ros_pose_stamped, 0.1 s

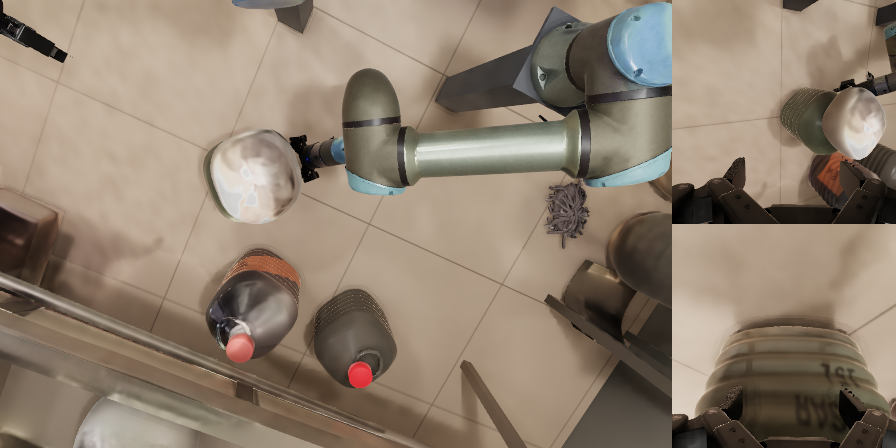R -443 112 148, -39 42 -82, -73 -68 0, 87. L -402 621 637, -18 -41 -89, 1 -91 42, 87. Camera -314 85 1531, -18 -14 -97, 43 -90 5
right_pose: {position: {x: -0.4427, y: 0.1121, z: 0.1477}, orientation: {x: -0.874, y: 0.381, z: 0.276, w: 0.122}}
right_gripper: {position: 0.0875}
left_pose: {position: {x: -0.4017, y: 0.6211, z: 0.6371}, orientation: {x: 0.973, y: -0.016, z: -0.088, w: 0.212}}
left_gripper: {position: 0.0870}

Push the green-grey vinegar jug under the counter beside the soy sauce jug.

right_pose: {position: {x: -0.4411, y: 0.1067, z: 0.1342}, orientation: {x: -0.874, y: 0.381, z: 0.277, w: 0.121}}
right_gripper: {position: 0.0876}
left_pose: {position: {x: -0.4018, y: 0.6210, z: 0.6371}, orientation: {x: 0.973, y: -0.016, z: -0.088, w: 0.212}}
left_gripper: {position: 0.0871}
